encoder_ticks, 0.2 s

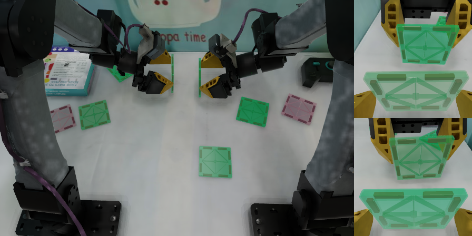R joints 6 118 61 -18 -66 -74, 350 -46 56, 2 92 -39, 100 -2 1, 74. L joints -5 118 62 -16 66 70, 361 47 59, 5 -92 -39, -100 -5 -1, 73. Camera -91 3 548, 53 3 -85, 3 -100 -2
2112,3387,2747,1838,1295,1207,74,1992,3390,2755,1870,2795,2849,73

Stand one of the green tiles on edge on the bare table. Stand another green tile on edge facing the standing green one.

2117,3390,2765,1862,1260,1217,32,1982,3391,2759,1884,2836,2862,32
